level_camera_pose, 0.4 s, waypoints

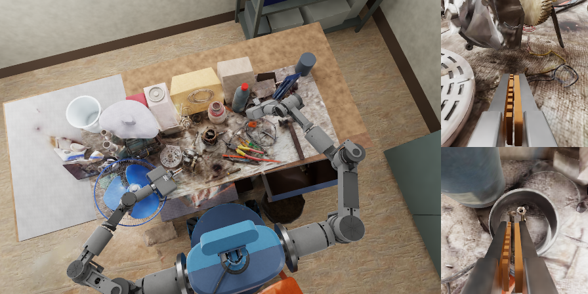R 167 1279 517, -27 88 39, 89 8 45, 2. L -208 1321 203, 72 41 57, 62 0 -79, 1. Camera 1348, 0 97 24, 100 0 0
R542820379473588539589508545002 L448830301572541557562500421001

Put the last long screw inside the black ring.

R542820379472588539589508545000 L447830300572541556562500421000
